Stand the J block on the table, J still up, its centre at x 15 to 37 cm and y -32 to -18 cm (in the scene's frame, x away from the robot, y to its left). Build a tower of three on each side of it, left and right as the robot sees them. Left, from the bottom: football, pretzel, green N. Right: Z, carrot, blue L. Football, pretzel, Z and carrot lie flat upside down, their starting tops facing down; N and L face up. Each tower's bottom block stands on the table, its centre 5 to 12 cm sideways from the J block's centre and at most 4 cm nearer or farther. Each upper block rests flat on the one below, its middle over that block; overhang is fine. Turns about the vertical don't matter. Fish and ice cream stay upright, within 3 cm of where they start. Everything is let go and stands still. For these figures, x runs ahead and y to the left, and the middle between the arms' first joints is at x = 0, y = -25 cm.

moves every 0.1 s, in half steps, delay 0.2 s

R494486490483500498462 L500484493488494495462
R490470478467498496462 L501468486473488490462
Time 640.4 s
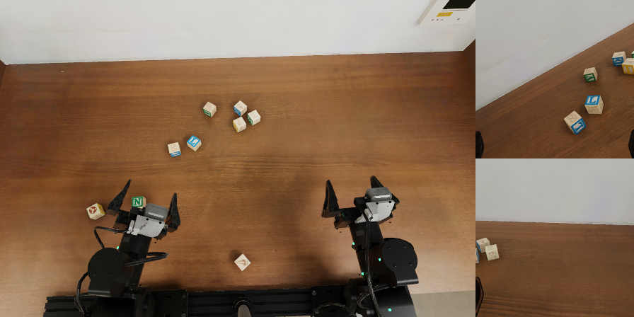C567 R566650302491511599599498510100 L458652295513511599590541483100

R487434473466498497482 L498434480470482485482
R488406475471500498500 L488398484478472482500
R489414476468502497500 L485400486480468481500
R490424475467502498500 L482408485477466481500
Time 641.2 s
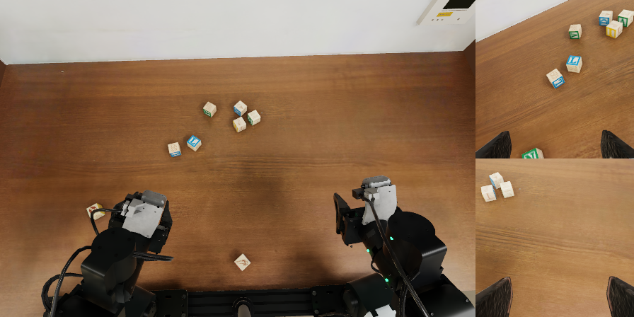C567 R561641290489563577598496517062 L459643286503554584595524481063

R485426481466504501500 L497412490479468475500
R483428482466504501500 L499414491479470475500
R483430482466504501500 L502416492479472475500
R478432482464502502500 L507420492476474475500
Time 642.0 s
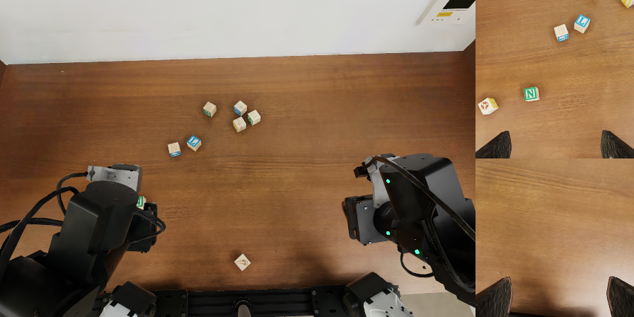C567 R559627282496590542598496517062 L458627280494581558600508500063

R493482500504500507500 L507460500496490486500
R493482500506500506500 L507462500496492489500
R494486501503500505500 L505468504500494488500
R497492499 L504474507504496491500
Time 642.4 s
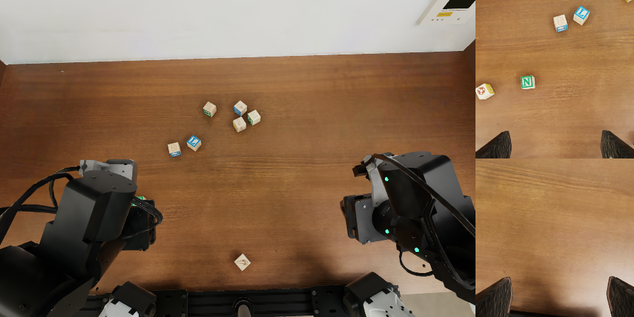C567 R558626282495590542599497517062 L459623278495585552600503504063

R498496501 L503478505506498494500
R500500500 L503478505506498494500
L503478505507498496500
L503478505507498496500
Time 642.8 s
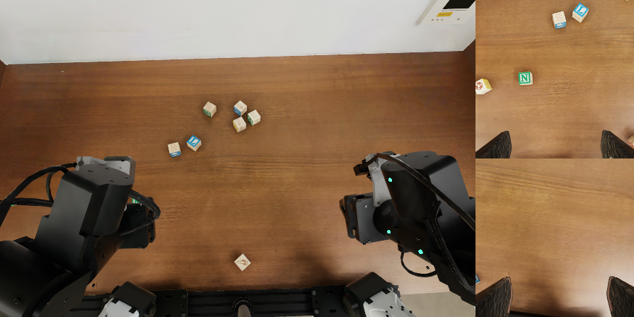C567 R557625282493590543599499517062 L459623278496586550600501506063

L502484503505498497500
L501492502
hold
hold
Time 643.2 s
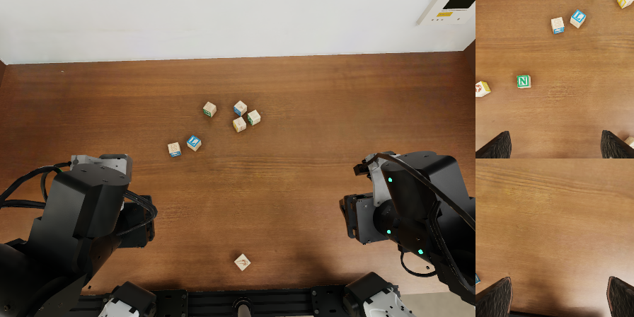C567 R557625282493590543599499517062 L459620279497585552600499507063

hold
R484514521503496501482
R469528543503494501482
R459546556502492499492
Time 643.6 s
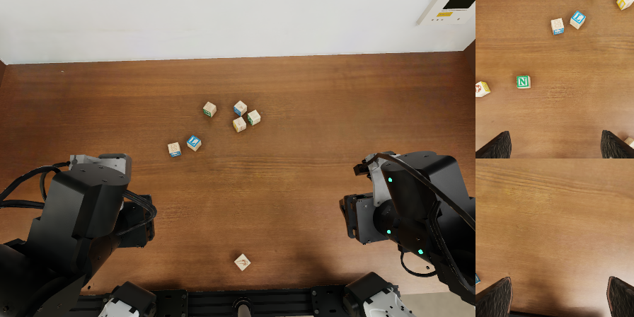C567 R557624283493589544599500517053 L459620279497585552600499507063

R456562556495490496500
R455568554494488494500
R455566554495488496500
R456564551495488496500 L479520503498494501500
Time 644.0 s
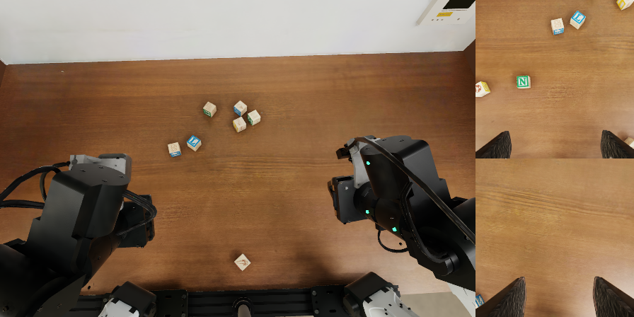C567 R550628293489587548598501519045 L459620279497585552600499507063

R456564551497486495500 L458542503497490499500
R455566549495486496500 L446566503496488500500
R456568548495486496500 L449578495491494501500
R456568548495486496500 L453580495491498501500
